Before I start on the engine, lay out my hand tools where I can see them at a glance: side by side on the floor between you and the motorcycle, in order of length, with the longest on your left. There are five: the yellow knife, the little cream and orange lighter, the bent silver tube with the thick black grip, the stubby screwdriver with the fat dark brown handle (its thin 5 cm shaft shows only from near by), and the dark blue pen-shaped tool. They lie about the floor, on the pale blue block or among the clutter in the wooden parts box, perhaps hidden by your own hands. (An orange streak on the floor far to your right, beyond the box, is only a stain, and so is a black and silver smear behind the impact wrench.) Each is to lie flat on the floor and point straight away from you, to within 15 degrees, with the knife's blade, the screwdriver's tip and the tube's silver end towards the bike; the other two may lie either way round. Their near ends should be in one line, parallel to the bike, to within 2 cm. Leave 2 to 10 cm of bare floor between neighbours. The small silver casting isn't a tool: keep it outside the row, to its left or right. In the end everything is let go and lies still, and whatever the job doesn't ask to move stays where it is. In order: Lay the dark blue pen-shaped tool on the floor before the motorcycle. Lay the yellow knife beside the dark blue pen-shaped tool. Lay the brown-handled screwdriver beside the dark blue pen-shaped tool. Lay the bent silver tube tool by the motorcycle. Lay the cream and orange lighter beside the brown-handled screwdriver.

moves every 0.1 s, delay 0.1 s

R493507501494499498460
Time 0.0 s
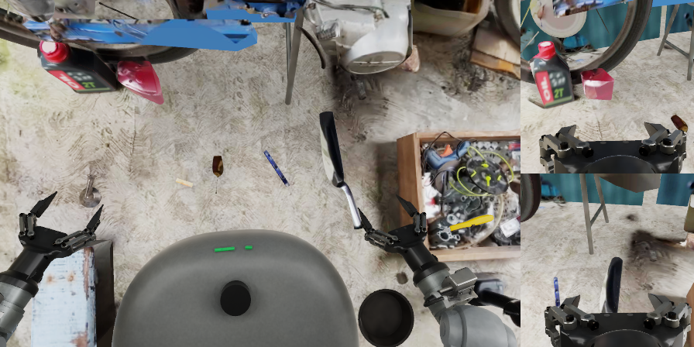C584 R583670247475562574595503530097e578594110 L421663251524558578596498472097e410583111

R486515503488498495460
R475518509484497493460
R469521510481496492466e529521537
R473513510487496495478e548503533
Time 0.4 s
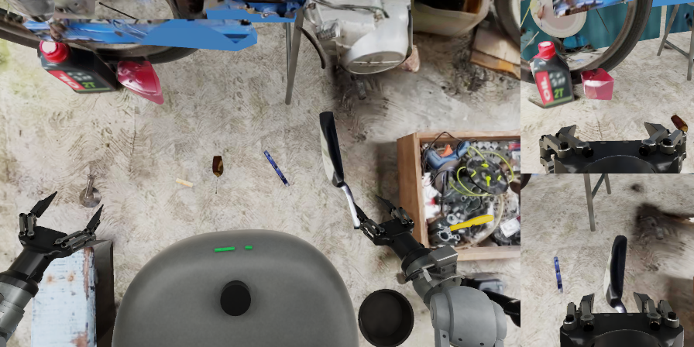C584 R578678248479578559595502531052e586597117 L421663251524558578596498472097e410583111

R482507507493496497488
R489515497490495494500e608452573
R486517498488493493500
R485517500488493492500
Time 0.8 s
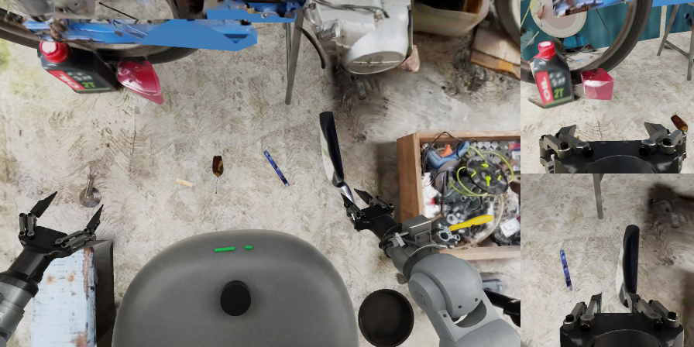C584 R570682252481585548595504531035e618589139 L421663251524558578596498472097e410583111

R484518501488494493500
R483519499488494493500
R486519499489495493500
R484520499489496494500
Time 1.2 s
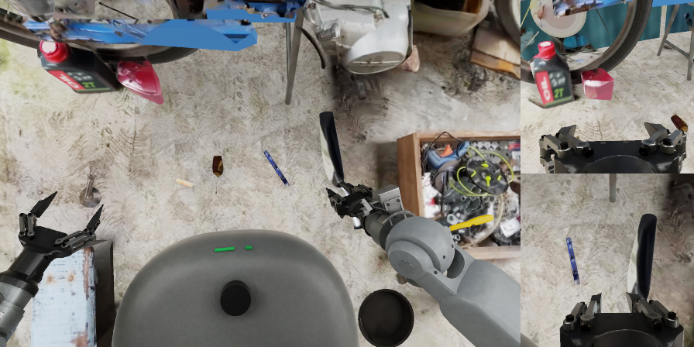C584 R562687256485593533593503536035e632582173 L421663251524558578596498472097e410583111

R482520500488496494500
R476522503487494493500e479491587
R471524506486493492500
R464527511484492490500
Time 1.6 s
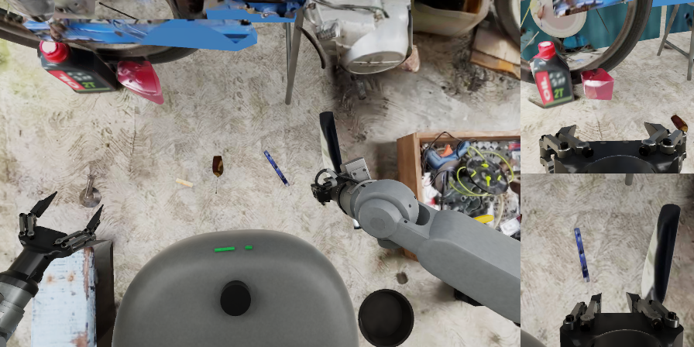C584 R553693259490598516592503540035e627578205 L421663251524558578596498472097e410583111

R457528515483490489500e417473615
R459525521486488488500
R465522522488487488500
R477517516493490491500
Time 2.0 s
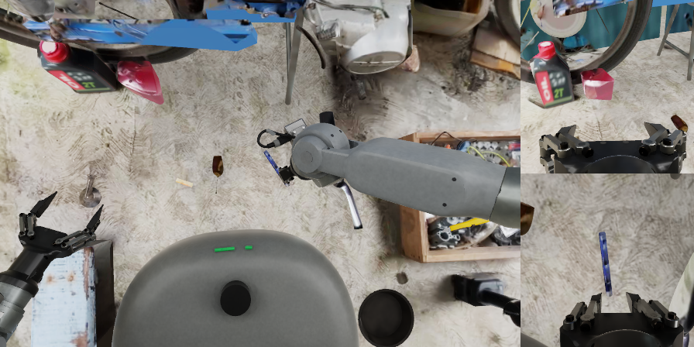C584 R536702265500600491587504549035e600569244 L421663251524558578596498472097e410583111

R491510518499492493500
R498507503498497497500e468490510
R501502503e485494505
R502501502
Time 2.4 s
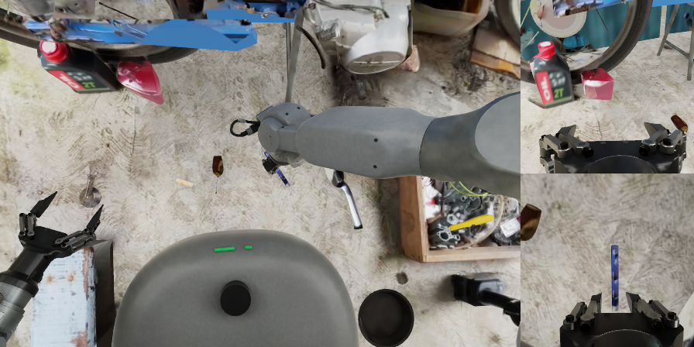C584 R531706269508599486583501555035e576561257 L421663251524558578596498472097e410583111

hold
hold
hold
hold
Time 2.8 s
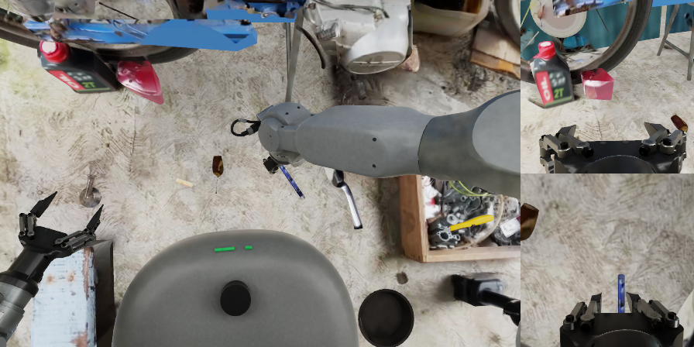C584 R532706269508599486583501556035e576560258 L421663251524558578596498472097e410583111

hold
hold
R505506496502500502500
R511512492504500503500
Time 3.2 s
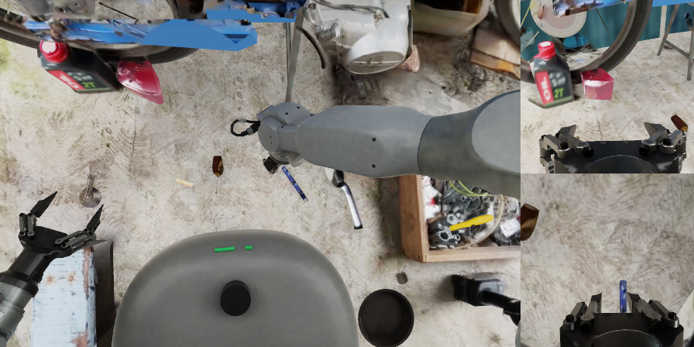C584 R531706270508599487583501556035e576561257 L421663251524558578596498472097e410583111

R525520479505501504500
R532526473507500505500e527505491
R532526471504500504500e521507492
R527524475502500502500
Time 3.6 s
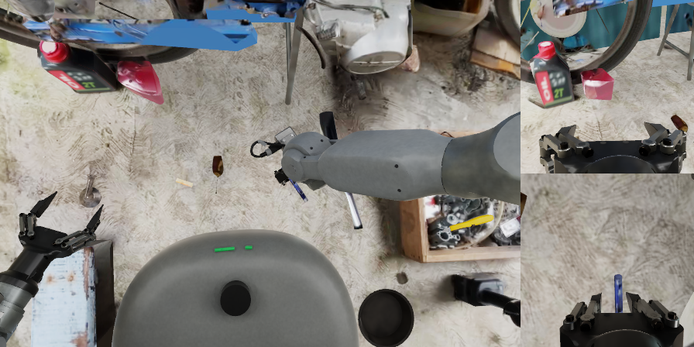C584 R539715264501600497583501556035e584563255 L421663251524558578596498472097e410583111

R515517487
R508512492
R502506500
R501502501
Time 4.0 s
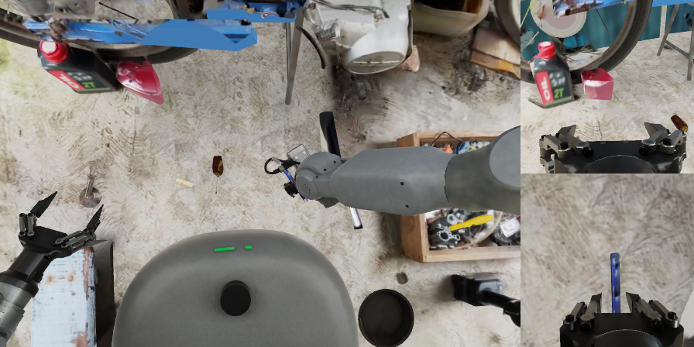C584 R544721259500600499583501556035e587566253 L421663251524558578596498472097e410583111

hold
hold
R500500499501500500465
R500500499501500500465
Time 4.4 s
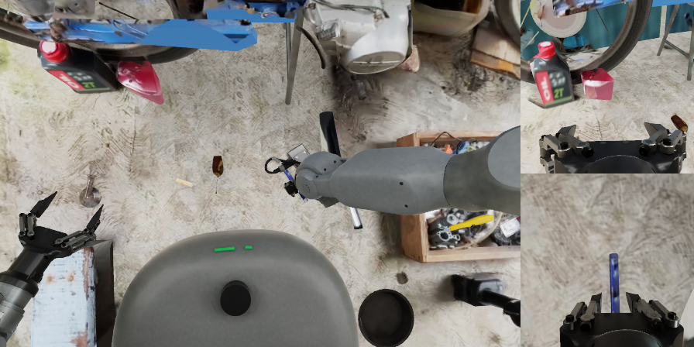C584 R544721259500600499583501555030e587566253 L421663251524558578596498472097e410583111

R501501498500500500476
R502501499500500500489
R502500499500500500489
R502500499500500500489
R496493501500505500490
R491485501500510500490
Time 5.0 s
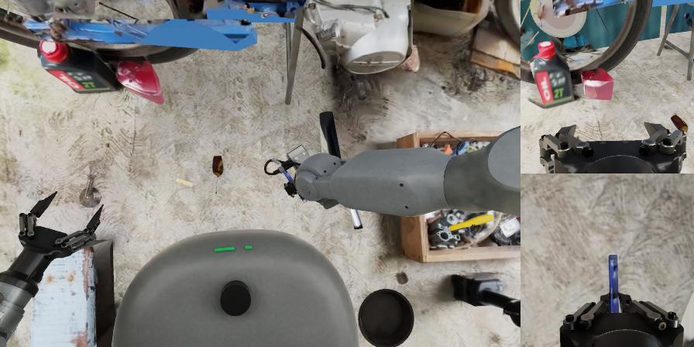C584 R544721259500600499584501555012e587567252 L421663251524558578596498472097e410583111

R476486505500520500490
R466491507500528500490
R459493507500529501490
R459491508501528501490e499521492
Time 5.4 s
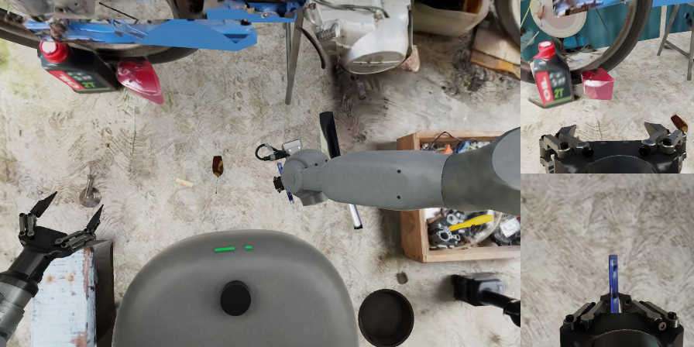C584 R533716260500600499598500521012e587569251 L421663251524558578596498472097e410583111

R471496508501520501490e501521491
R481503504500512502490
R495504504500506500490
R498501501
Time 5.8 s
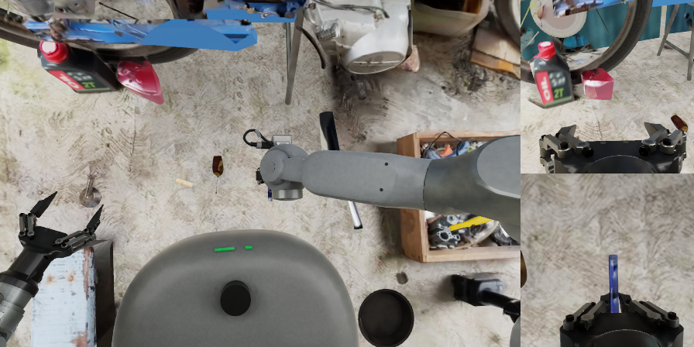C584 R525716263499600500600501501012e586575249 L421663251524558578596498472097e410583111

hold
hold
hold
R500503500
R500506500
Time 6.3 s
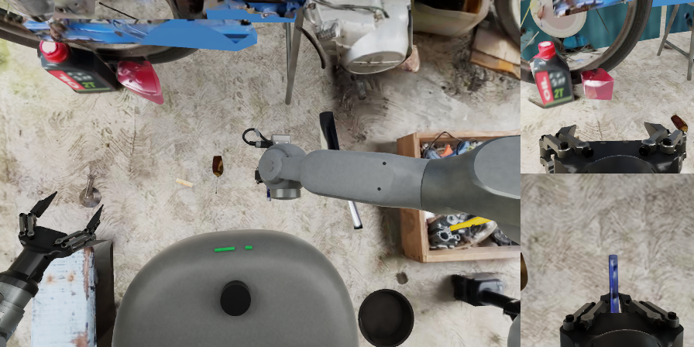C584 R525716263499600500600501500012e585575249 L421663251524558578596498472097e410583111

R499510500
R499512500e501514492
R500510499e503514492
R500506499
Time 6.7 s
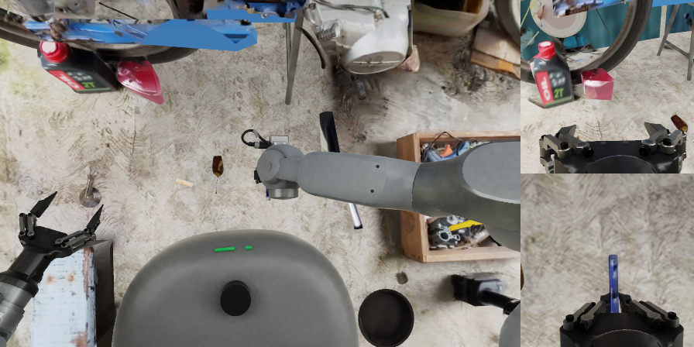C584 R525720263499600500600501501012e585579248 L421663251524558578596498472097e410583111

R501502502
hold
hold
hold
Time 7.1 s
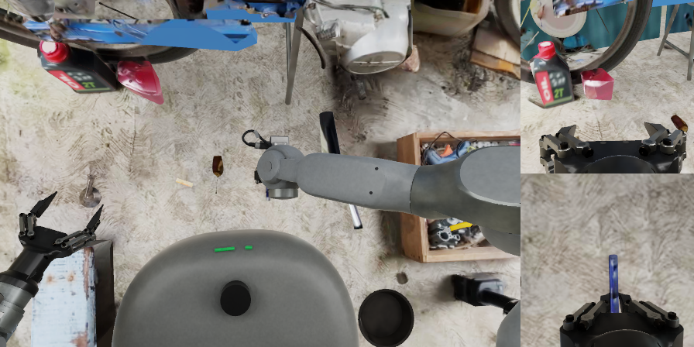C584 R525721263500600500600500500012e585580247 L421663251524558578596498472097e410583111

hold
R500500500500499500527
R500500500500500500527
R500500500500500500522
R500500500500500500507
hold
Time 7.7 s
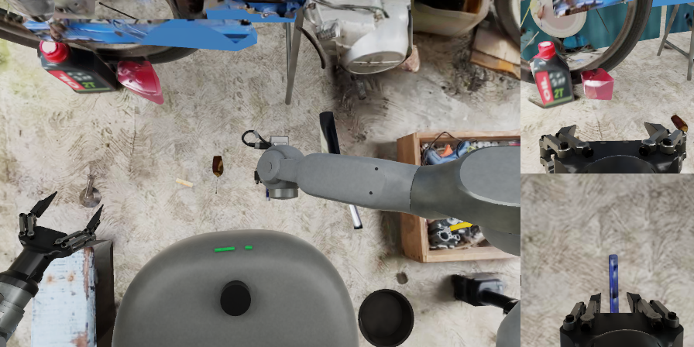C584 R525721263500600500600500501037e585580247 L421663251524558578596498472097e410583111

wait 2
R508489499500498500500
R516478498500495500500
R538470495500489500500
R555469490500485500500
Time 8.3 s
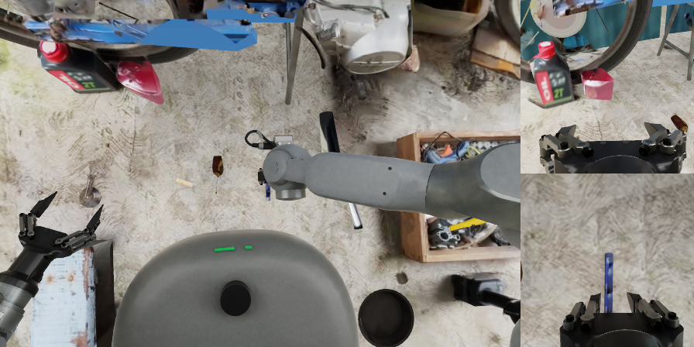C584 R529715263499600500600501507037e591575247 L421663251524558578596498472097e410583111

R568473486499483499500e558468481
R569476485499483499500e557470475
R567479485499484500500
R568480487500482500500
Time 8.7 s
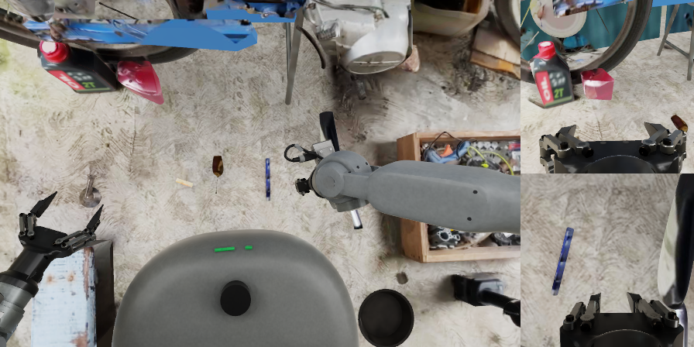C584 R553705258499600500594501533037e610562240 L421663251524558578596498472097e410583111

R570483484499481499500
R570484483499482499500
R571485485499482499500
R572487483499481499500
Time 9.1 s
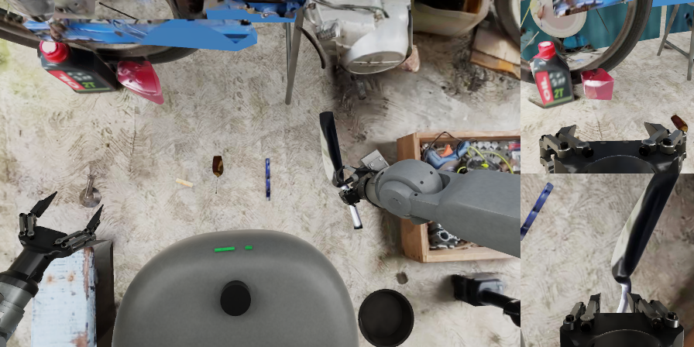C584 R579698253499600500580501560037e625548229 L421663251524558578596498472097e410583111

R571488484499481499500e521468473
R570489483499481500500e517470474
R572490484499480499500
R573492482499481498500
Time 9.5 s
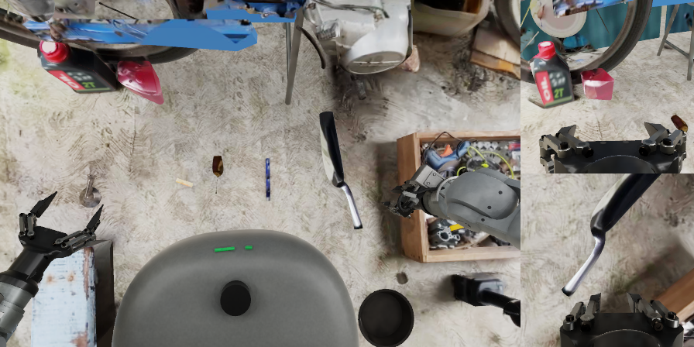C584 R606692247499600500558501582037e633537217 L421663251524558578596498472097e410583111

R572493483500480499500
R571493483500479499500e515491467
R573494483499479499500e514496467
R571494485499480500500
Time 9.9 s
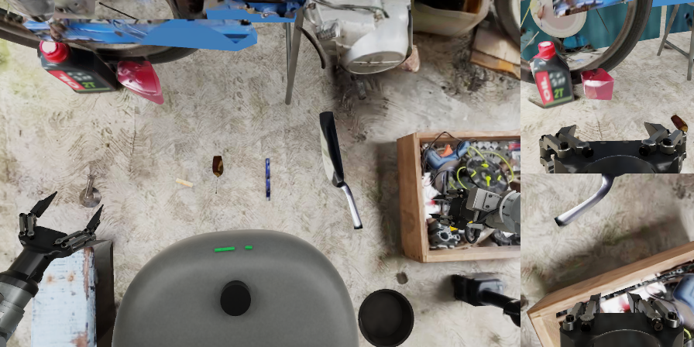C584 R633689241499600500527500596037e638531206 L421663251524558578596498472097e410583111

R573495486500479499500
R572496486500478498500e508507479
R570497486500479498500e507512482
R566499488501480500500
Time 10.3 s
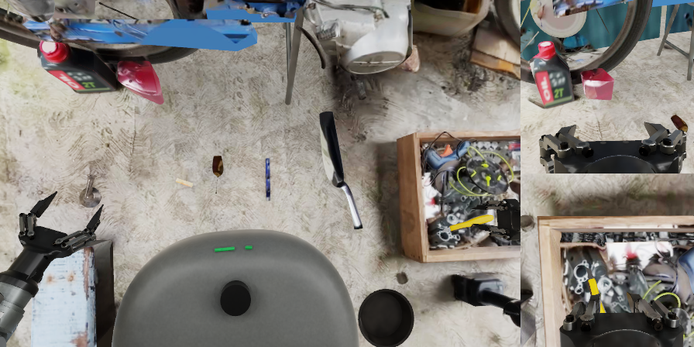C584 R660687235500600499493501600037e640532199 L421663251524558578596498472097e410583111

R550500492501485499500
R535501496500491498500
R514500502500495500500
R506499502e501503499
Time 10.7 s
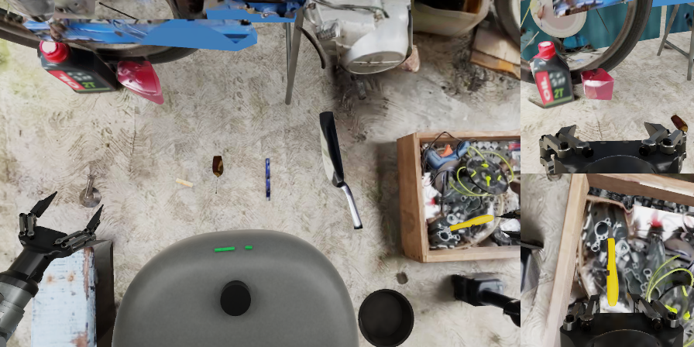C584 R677688230500600499475501597037e640535199 L421663251524558578596498472097e410583111

R500500503e501501496
hold
hold
hold
